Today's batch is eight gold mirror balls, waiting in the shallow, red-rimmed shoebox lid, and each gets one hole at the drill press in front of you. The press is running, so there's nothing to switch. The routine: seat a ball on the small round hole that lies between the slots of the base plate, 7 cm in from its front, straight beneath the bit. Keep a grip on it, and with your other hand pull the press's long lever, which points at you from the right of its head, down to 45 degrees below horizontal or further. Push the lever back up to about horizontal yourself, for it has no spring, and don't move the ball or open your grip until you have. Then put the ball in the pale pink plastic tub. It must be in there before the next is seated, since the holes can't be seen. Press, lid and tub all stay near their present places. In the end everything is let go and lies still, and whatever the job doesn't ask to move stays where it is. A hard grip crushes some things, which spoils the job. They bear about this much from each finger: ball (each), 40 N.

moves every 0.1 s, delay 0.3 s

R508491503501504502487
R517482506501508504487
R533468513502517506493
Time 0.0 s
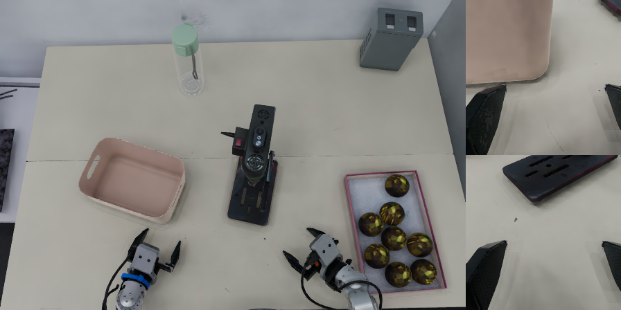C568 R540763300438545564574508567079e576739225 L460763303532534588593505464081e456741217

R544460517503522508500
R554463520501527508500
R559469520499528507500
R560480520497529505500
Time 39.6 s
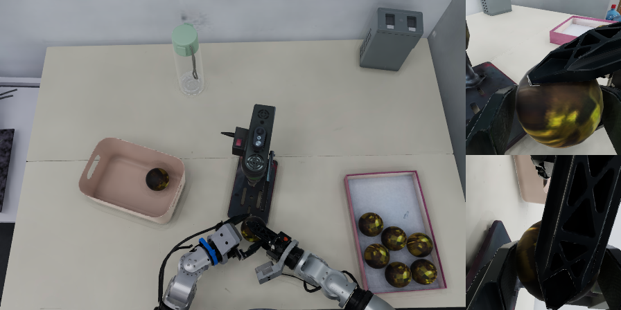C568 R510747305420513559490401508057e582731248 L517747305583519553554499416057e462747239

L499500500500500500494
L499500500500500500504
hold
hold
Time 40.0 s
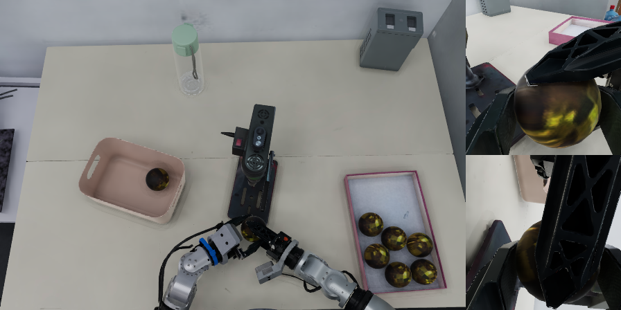C568 R510747305420513559490401508057e582731248 L517747305583518553554499416057e462747239

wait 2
R500500500500500500525
R500501500500500500525
R500501500500500501515
hold
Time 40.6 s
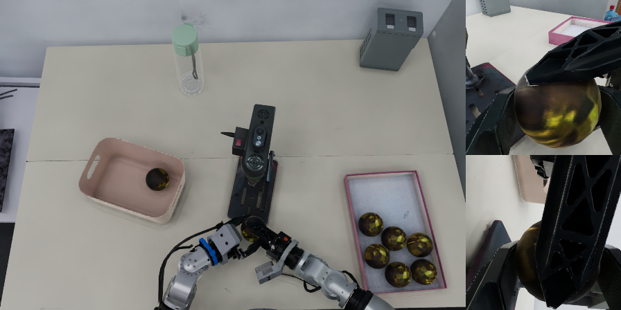C568 R510747305420513559490401508065e582731248 L517747305583518553554499416057e462747239

hold
hold
hold
R509499493 L497504509499499500500
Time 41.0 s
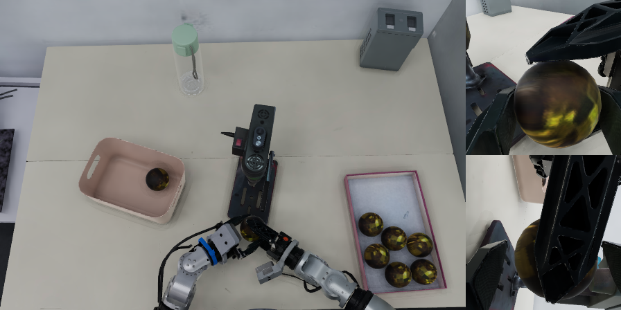C568 R510747305420512559491401507080e582731248 L517747305583518553554499416057e462747239

R519498486500500499500 L492508518499498501500
R527482484503502498500 L485514531499496502500
R528466486505503497500 L480518540499494502500
R519444496508506494500 L483521543498493503500
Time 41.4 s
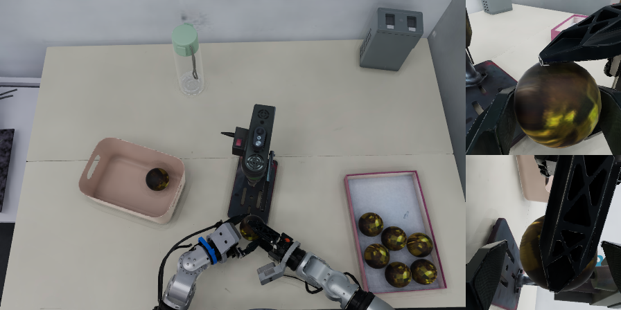C568 R514749303421514559489401509080e585729246 L516749308582519554555498417057e463746241

R510431507509508492500 L489521542498493503500
R499429515509508493500 L502518533498495503500
R496436520507508492500 L512515526499497502500
R486460525504506495500 L515510517
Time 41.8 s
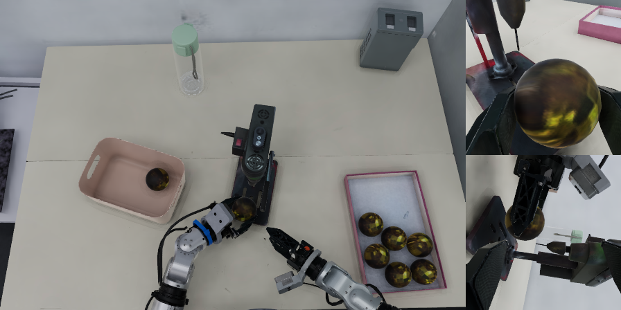C568 R522730301427516566479402501080e591720243 L512756324577523559561498421057e466745250

R479482527501504498500 L513506513
R481501525498503498500 L507503508
R488507522498503497500 L505502505
R496505514499503498500 L502503502
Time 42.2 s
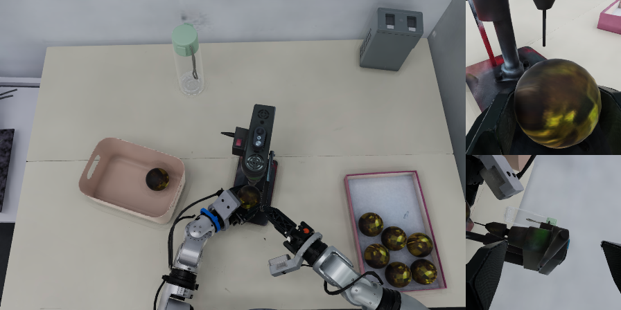C568 R516715308429515569476403496080e589718251 L516760329576525560563497422057e469744255

R500502508 L502504501
R502500504 L501504500
R501498503 L501504500
R502498503 L501504500
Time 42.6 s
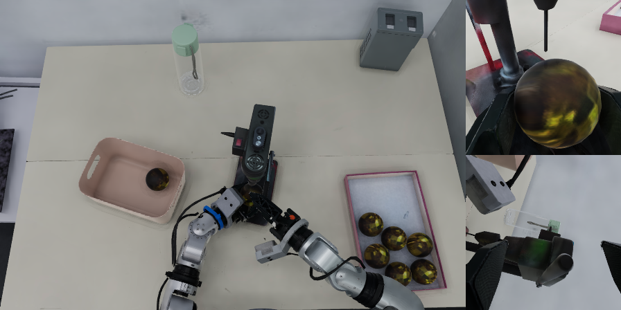C568 R513718313431518570474403500080e584720258 L517760330576523561563499422057e471744257

R501498502 L501504500
R501498501 L501504500
R501498501 L501504499
L500503499
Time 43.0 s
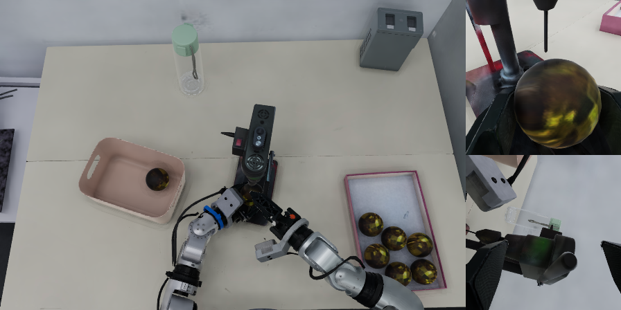C568 R513717314432518571474404499080e584720258 L517760330576523561563499422057e471743257

L500503499
R500499500500500500460 L500503499
R500500500500500500460 L500502500
R500500500500500500460 L500502499
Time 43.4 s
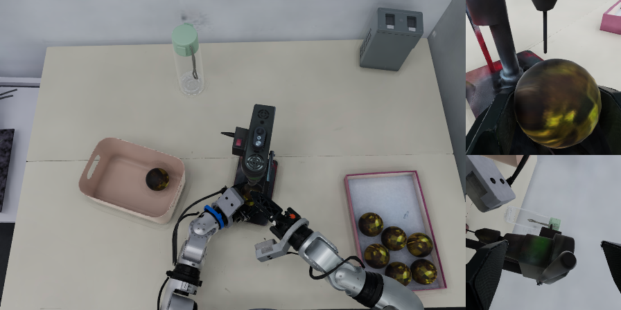C568 R513717314432518571474404499080e584720258 L517760331576523561563499422057e471743257

R500500500500500500468 L499502499
R500500500500500500481 L499502499
R500500500500500500494 L500502499
L499502499
